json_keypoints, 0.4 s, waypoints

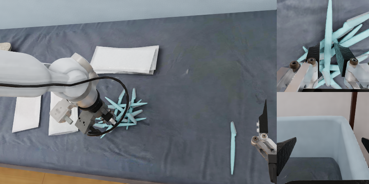R 373 -273 373, 100 3 3, 3 -100 -3, 97. L 441 202 35, 0 0 -100, 54 84 0, 22. Camera 149 -199 858, 41 34 -84, 16 -94 -30
{"right": {"points": [252.8, -276.0, 369.9, 371.2, -214.3, 375.2, 374.3, -331.6, 371.4]}, "left": {"points": [440.4, 202.6, 154.9, 452.2, 220.2, 34.9, 429.3, 184.8, 34.9]}}

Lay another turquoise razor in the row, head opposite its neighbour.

{"left": {"points": [439.9, 203.0, 153.4, 445.6, 211.4, 33.4, 434.7, 194.7, 33.4]}}
